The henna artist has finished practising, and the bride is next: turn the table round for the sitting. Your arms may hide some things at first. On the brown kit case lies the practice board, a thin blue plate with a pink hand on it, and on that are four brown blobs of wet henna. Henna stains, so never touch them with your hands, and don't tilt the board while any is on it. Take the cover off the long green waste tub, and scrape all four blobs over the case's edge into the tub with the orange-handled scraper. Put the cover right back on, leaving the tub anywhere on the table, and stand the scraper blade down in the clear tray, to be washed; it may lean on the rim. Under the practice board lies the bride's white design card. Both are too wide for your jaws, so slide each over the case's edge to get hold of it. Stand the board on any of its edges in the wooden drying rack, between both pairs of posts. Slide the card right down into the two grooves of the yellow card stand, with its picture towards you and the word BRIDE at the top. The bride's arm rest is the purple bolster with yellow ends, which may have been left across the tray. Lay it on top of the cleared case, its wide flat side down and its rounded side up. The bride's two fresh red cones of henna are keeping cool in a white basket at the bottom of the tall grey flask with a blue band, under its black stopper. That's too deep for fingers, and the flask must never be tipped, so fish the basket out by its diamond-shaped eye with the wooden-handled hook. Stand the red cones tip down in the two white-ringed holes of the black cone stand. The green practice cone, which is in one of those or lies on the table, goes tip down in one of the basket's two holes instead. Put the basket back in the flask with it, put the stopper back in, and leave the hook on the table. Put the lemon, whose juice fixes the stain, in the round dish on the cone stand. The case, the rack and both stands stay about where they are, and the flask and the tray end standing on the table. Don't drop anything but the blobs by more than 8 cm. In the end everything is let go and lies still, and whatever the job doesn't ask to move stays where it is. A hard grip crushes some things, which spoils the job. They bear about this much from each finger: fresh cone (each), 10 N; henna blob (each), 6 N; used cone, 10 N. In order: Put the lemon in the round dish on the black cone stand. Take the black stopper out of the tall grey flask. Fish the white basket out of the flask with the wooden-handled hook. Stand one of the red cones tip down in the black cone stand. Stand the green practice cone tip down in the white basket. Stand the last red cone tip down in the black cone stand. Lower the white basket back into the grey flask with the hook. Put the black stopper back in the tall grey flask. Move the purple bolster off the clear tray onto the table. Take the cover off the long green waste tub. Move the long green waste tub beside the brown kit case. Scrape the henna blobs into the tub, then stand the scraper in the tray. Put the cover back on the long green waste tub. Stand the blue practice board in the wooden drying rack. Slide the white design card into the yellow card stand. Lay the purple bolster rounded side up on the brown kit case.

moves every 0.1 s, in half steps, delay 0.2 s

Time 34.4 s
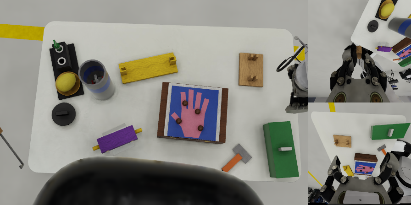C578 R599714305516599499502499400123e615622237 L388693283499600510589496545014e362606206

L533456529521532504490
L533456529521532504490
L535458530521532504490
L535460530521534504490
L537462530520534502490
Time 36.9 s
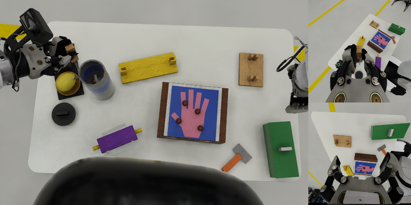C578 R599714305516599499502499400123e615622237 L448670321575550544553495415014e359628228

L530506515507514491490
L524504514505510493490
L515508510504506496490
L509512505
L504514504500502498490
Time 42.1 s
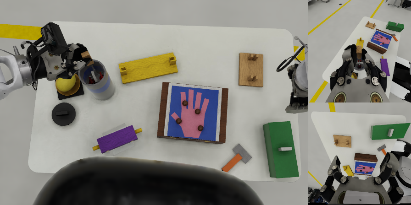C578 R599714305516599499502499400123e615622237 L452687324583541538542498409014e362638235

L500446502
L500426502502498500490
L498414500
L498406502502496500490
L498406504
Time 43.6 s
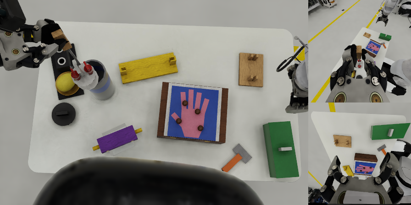C578 R599714305516599499502499400123e615622237 L450636311583539540544499410014e359620220

L486526445498508500490
L488524459e509458455
L488536465496506502490e509468469
L489552457498512502490
L491540471498506500490
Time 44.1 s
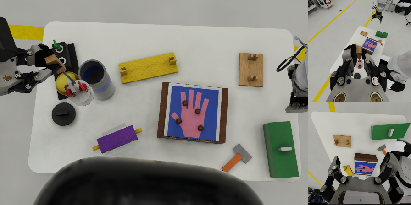C578 R599714305516599499502499400123e615622237 L447641301585540535538499408014e360612209

L492546481496508500490
L494560481498512500490
L495556486498510498490
L497558488498510498490
L497568492498510500490
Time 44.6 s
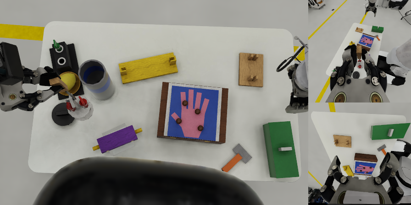C578 R599714305516599499502499400123e615622237 L446654294588541526529499404014e360612208

L497564492496510500490
L497564494498510498490
L498572498498508498490
L500568498496508500490
L500566500498508500490
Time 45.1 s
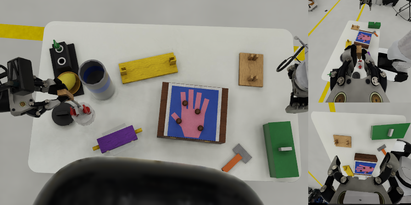C578 R599714305516599499502499400123e615622237 L446670292590541517519499402014e359617214

L500572500498510498490
L500562498496506498490
L500560498498506500490
L500570500500508500490
L500556498498506500490
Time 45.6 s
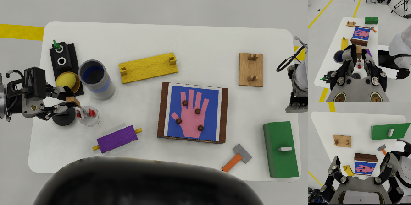C578 R599714305516599499502499400123e615622237 L446685292591541510511499401014e359624222

L500546498496504500490
L500546500498506500490
L500544498
L500534498498504498490
L500528500
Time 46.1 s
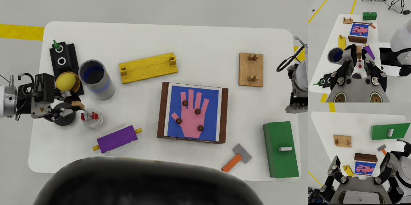C578 R599714305516599499502499400123e615622237 L446697292591541504505499400014e359630228

L500524498
L500522498
L498524500
L510518501
L524510499
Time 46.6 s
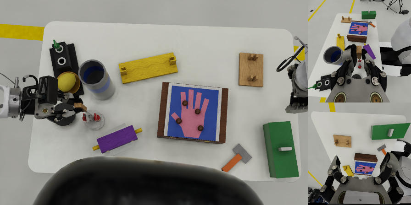C578 R599714305516599499502499400123e615622237 L446702292592540503504499400014e360633230

L520504496
L518502496
L518504500
L522504500
L512502501
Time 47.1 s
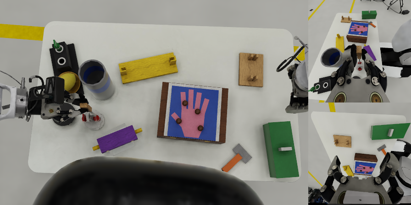C578 R599714305516599499502499400123e615622237 L451703292592540503504498400014e361635232

L510502501
L514502501
L518502500
L516502500
L510502499
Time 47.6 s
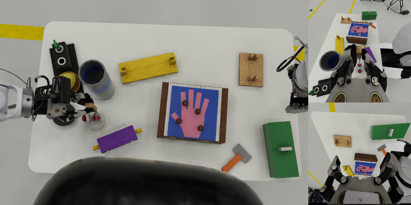C578 R599714305516599499502499400123e615622237 L454703292592540503504498400014e361636233

L506502499
hold
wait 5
L505496471
L512488442
L514488424
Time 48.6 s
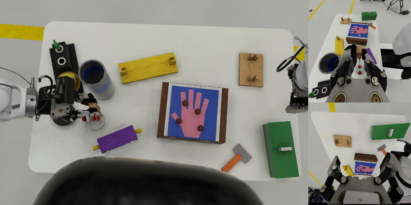C578 R599714305516599499502499400123e615622237 L456702291592540504505499400014e361635232

L508492445
L508492445498500502490
L509490437500500504490
L511490429
L505492433501504508490
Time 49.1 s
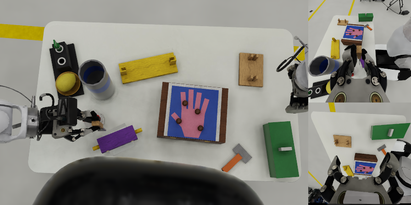C578 R599714305516599499502499400123e615622237 L459699275591541504505499400014e359628225

L503494435503506512490
L495498452506508517490
L486504465506510521490
L477510490509512525490
L473514509511514529490
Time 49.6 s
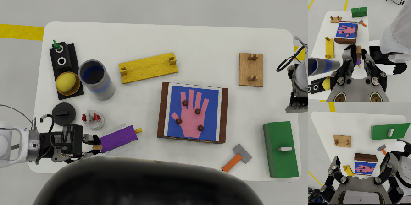C578 R599714305516599499502499400123e615622237 L459698262585552501499503400014e358621219

L468516523515514533490
L468516525515516533490
L469516527513516533490
L467518530513516533490
L467520530513516531490
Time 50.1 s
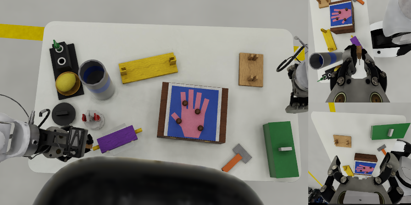C578 R599714305516599499502499400123e615622237 L450704266565576497483511402014e358621219

L467522530513514531490
L466530524515516533490
L466538518513516533490
L467550510511516533490
L468558503511516531490
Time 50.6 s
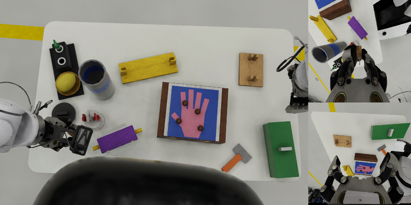C578 R599714305516599499502499400123e615622237 L440711273539592501465515407014e359627225

L481540496506510517490
L481542492504508516490
L471558493508510523490
L475558489506510521490
L478560484504508520490
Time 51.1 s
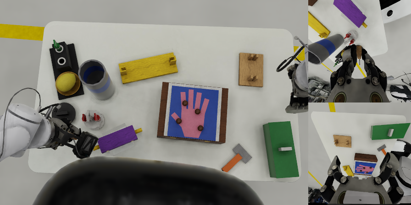C578 R599714305516599499502499400123e615622237 L433724274518598507452515413014e360634230

L474566487506508521490
L474570483504510522490
L484544486501506514490
L484544486503506514490
L477558490506508519490
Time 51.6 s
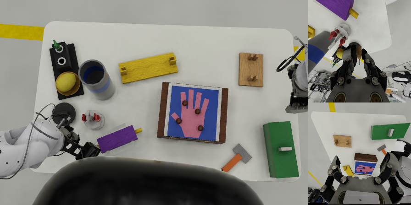C578 R599714305516599499502499400123e615622237 L428738271501599512444510418014e363643234

L472572481504510522490
L484546486503506514490
L482546484501506514490
L477556490506508517490
L474562485504508520490
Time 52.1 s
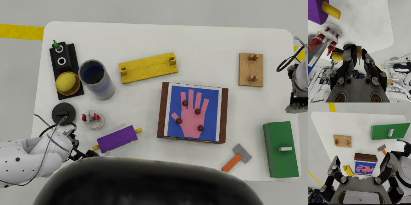C578 R599714305516599499502499400123e615622237 L422751270487597519437507423014e366651236

L482546484503506514490
L491538489501504508490
L493536493501504506490e514514517
L494532497e512510519
L494524499500502504490
